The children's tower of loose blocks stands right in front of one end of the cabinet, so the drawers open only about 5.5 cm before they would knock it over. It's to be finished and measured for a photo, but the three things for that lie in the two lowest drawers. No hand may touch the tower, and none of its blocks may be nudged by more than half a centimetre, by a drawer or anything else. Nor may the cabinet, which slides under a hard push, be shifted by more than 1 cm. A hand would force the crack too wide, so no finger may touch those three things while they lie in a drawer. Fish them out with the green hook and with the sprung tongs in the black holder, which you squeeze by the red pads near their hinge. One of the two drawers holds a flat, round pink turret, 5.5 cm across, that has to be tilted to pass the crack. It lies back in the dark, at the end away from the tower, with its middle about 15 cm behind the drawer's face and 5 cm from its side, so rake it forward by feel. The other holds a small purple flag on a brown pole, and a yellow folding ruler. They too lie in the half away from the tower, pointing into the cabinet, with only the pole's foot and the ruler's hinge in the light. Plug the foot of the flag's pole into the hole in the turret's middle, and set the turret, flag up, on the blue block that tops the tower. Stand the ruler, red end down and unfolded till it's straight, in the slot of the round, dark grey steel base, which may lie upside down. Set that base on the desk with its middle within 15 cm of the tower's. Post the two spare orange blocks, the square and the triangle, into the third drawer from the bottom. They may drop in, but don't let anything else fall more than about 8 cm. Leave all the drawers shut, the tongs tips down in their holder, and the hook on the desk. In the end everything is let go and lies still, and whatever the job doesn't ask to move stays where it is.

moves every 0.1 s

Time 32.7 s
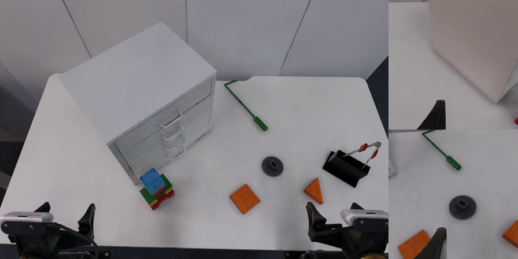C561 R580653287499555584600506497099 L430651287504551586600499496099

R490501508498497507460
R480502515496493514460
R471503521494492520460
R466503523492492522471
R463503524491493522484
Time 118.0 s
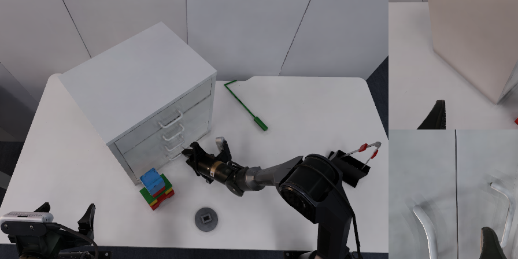C561 R494702340435553555533584457035 L430651287504551586600499496099

R500504497
R500504497
R500503497
R499503497
R499503497
R500502497
R500502497
R500502497
R493507503
R486512509
R480515514
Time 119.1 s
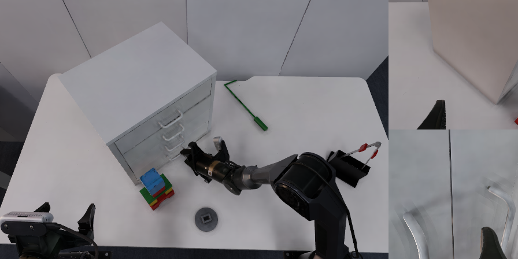C561 R491705342435553554533584457035 L430651287504551586600499496099

R478516517
R485512510
R492507503
R496503498499499499465
R497502497500499499465
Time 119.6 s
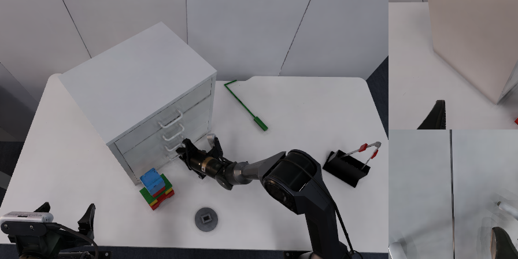C561 R488709346436554554534584457013 L430651287504551586600499496099

R497502497500499499480
R496499499501499500494
R496499499501499500494
R496498498501499500494
R502499491
R508500483
R513500476
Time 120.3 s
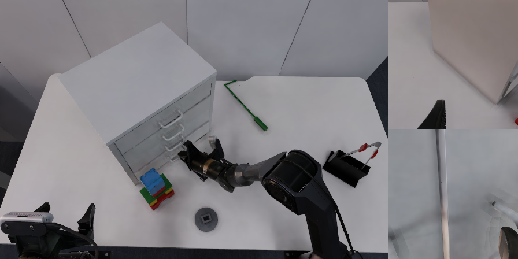C561 R489709343436554554534584457007 L430651287504551586600499496099

R516500473
R516501472
R516501472
R510500479
R504500487
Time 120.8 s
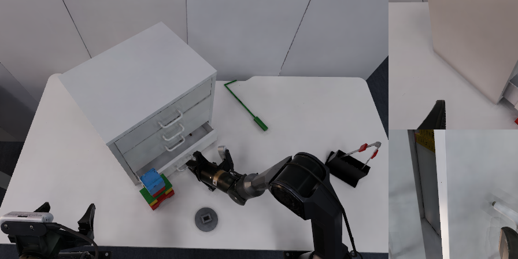C561 R496709335436554555534584457007 L430651287504551586600499496099

R500500492
R499499494
R499500494499499500530
R499500494499499500530
R499499494499499500520
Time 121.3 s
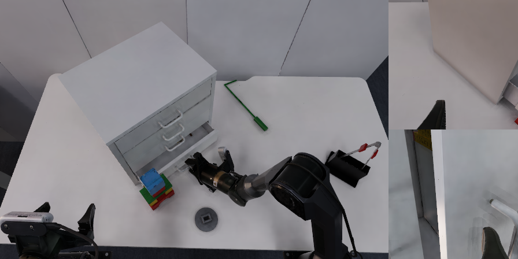C561 R496709335436554554534584457034 L430651287504551586600499496099

R499499496
R499499496
R499499496
R499499496
R505495492
R509492489
R511490487
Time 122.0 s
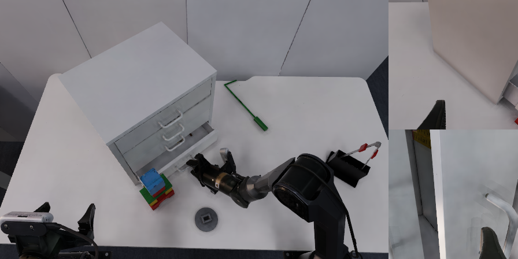C561 R498708333436554554534583457035 L430651287504551586600499496099

R510490489
R508491491
R506492493
R505493493
R505493493
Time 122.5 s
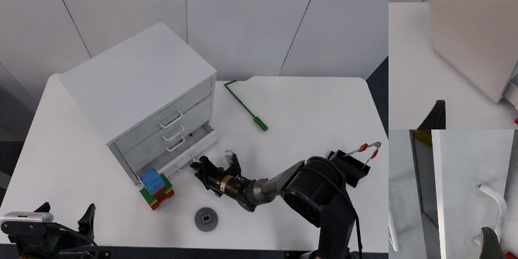C561 R501706330436555554535583456035 L430651287504551586600499496099

R505493493
R503493494
R501494496
R500495498
R499496498
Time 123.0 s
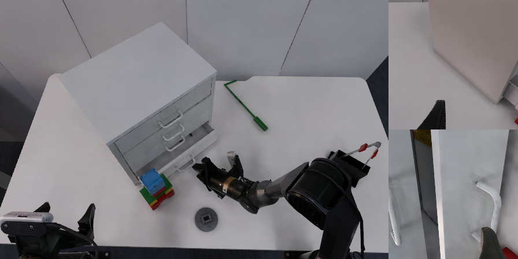C561 R502705328436555554535583456035 L430651287504551586600499496099

R499496498
R499496498
R499496498
R498496498
R498496498
R499496499
R499496499
R499496499
R498495498
R498496498
R498496498
R499496499
R499496499
R499496499
R499496498
R499496498
R499496498
R499496499
R499496498
R499497498
R499498499
R499498499
R493484506502499502500
R487471514503499502500
R483462519503499503500
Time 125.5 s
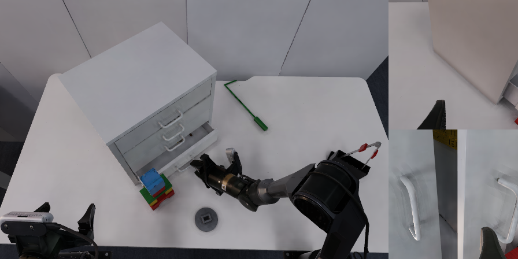C561 R500699331434552554533585459035 L430651287504551586600499496099

R483460521503499502500
R484461521502499502500
R485462522502500502500
R491475515
R496488508
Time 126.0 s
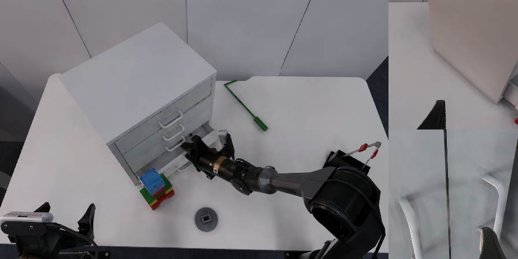C561 R493685338432548556530587462035 L430651287504551586600499496099

R500497502
R501499502
R500498502
R500498502
R500498502
R500498502
R500498502
R500498502
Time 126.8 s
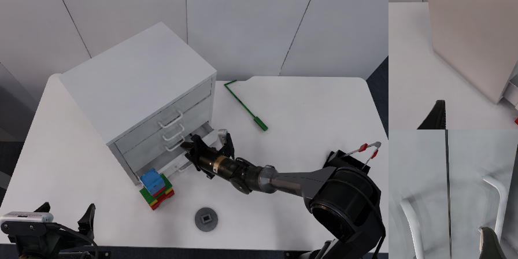C561 R493685339432548556530587461035 L430651287504551586600499496099

R500498501
hold
hold
R494503507
R486507513
R481513517
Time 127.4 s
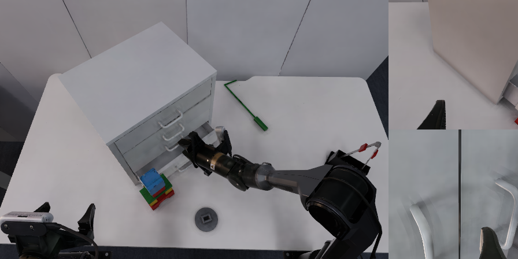C561 R490684342432547556529588462035 L430651287504551586600499496099

R480518517
R487515510
R494510503
R498507499500499499464
R499506499500499499464
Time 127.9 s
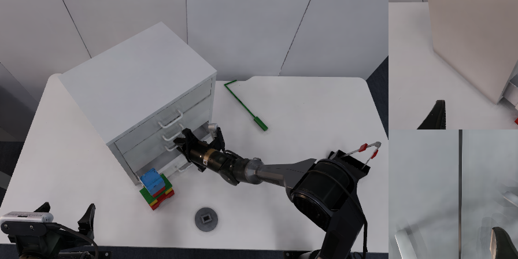C561 R487688345432548556530587461013 L430651287504551586600499496099

R499506498500499499480
R497499500501500501494
R497499501501500501494
R497499501502499501494
R503500493
R509500485
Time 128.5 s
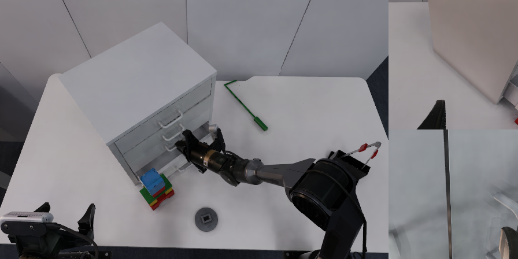C561 R488689344433549555530587461006 L430651287504551586600499496099

R514501478
R517501475
R518501475501500499494
R518501475
R512501483
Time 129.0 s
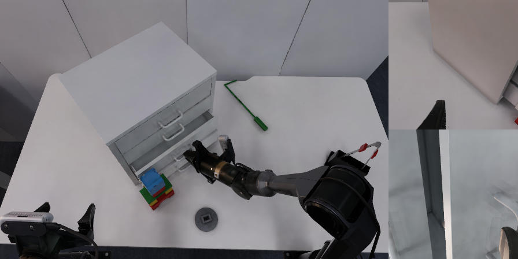C561 R495689335432548556530587461006 L430651287504551586600499496099

R506501491
R502501496
R501501497
R501501497501499500530
R501500497501499500530
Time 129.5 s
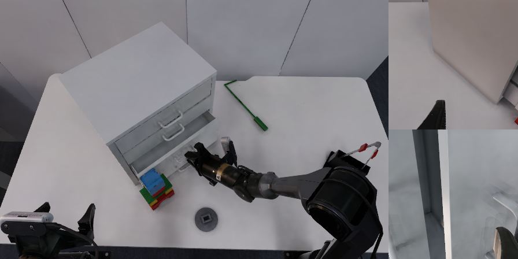C561 R496689334433549555530587461023 L430651287504551586600499496099

R501500497501500500521
R500500497
R500500497
R501500498
R501500498
R506496493
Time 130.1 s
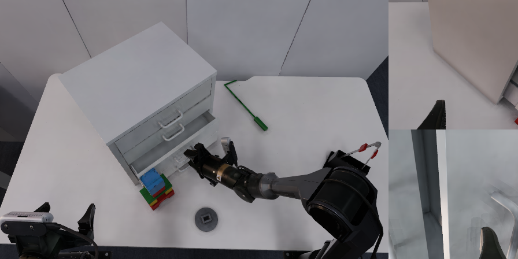C561 R496689334433549555531587461035 L430651287504551586600499496099

R510493490
R512492489
R511494490
R509496490
R507497491
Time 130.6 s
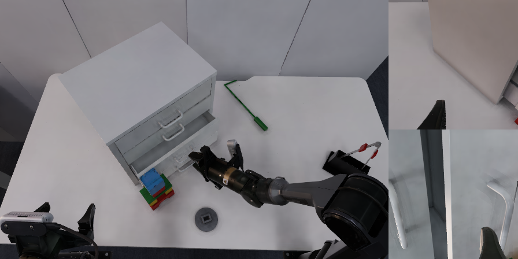C561 R500686330432548556530587462035 L430651287504551586600499496099

R507497492
R506497492
R507498492
R506500493
R504502495
